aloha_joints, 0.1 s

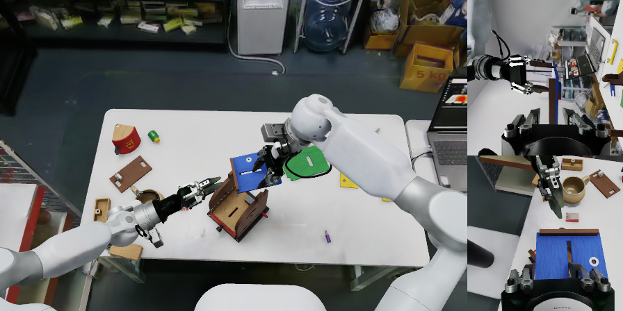R joints 46 55 -76 80 42 -25 -73, 504 -45 319, -12 40 -91, 97 23 -3, 53. L joints -20 -27 92 -100 24 -15 -44, 496 64 311, 47 -88 7, 0 -8 -100, 37. Camera 48 -13 1338, 46 3 -89, 3 -100 -2
[-0.342, -0.477, 1.610, -1.749, 0.416, -0.261, -0.774, 0.41, 0.797, 0.961, -1.319, 1.405, 0.729, -0.434, -1.275, 0.59]

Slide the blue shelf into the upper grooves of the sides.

[-0.341, -0.497, 1.605, -1.742, 0.404, -0.253, -0.767, 0.41, 0.797, 0.961, -1.320, 1.405, 0.730, -0.434, -1.275, 0.14]
